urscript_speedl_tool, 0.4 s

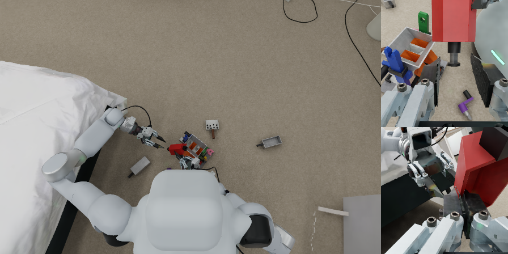R -81 1169 290, -71 -12 69, 59 42 68, 3. L -144 1191 332, 81 48 -34, -33 -11 -94, 34. Camera 1495, 0 94 34, 100 0 0

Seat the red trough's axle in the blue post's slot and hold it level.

speedl(in_tool([0.000, 0.000, 0.000, 0.00, 0.00, 0.00]), a=5) # right
rq_move(255) # right
speedl(in_tool([-0.002, 0.001, -0.030, 0.00, 0.00, 0.00]), a=5) # left
rq_move(167) # left
